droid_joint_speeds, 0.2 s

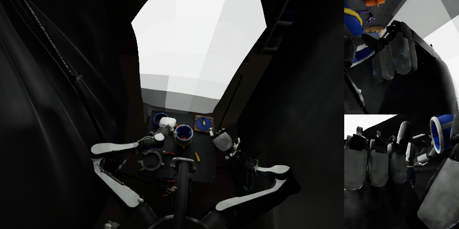R joints -57 -49 58 -9 81 -96, 462 -191 168, 48 53 -70, -31 -65 -70, 65, tips 36 117 70, 40 28 78, 22 74 4, 36 74 -10, 49 73 -28. L joints 13 -64 50 82 51 -37, 468 65 115, 7 -50 -86, 99 13 0, 12, tips 25 -89 81, 24 -50 83, 23 -73 23, 40 -70 12, 57 -68 2. Camera -108 38 1168, 56 4 -83, 11 -99 3

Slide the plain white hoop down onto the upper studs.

[0.00, 0.00, 0.00, 0.00, 0.00, 0.00, 0.25, 0.000, 0.000, 0.000, 0.000, 0.000, 0.000, 0.000, 0.000, 0.000, 0.000, 0.000, 0.000, 0.000, 0.000, 0.000, 0.12, -0.04, 0.05, 0.12, -0.02, -0.14, 1.00, 0.000, 0.000, 0.000, 0.000, 0.000, 0.000, 0.000, 0.000, 0.000, 0.000, 0.000, 0.000, 0.000, 0.000, 0.000]
